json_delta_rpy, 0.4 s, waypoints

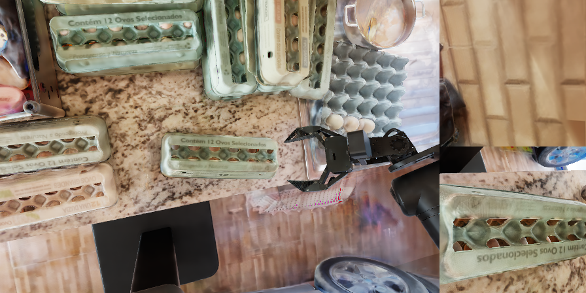R 197 -375 74, -5 73 -68, 95 -18 -26, 95. L 488 322 287, 92 -30 -25, -31 -95 -1, 95. Camera 307 -89 694, -7 -22 -97, -14 -96 23

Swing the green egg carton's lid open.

{"right": {"position": {"x": -27.3, "y": -2.4, "z": -6.2}, "rotation": {"roll": -0.1, "pitch": 0.1, "yaw": -0.2}}}
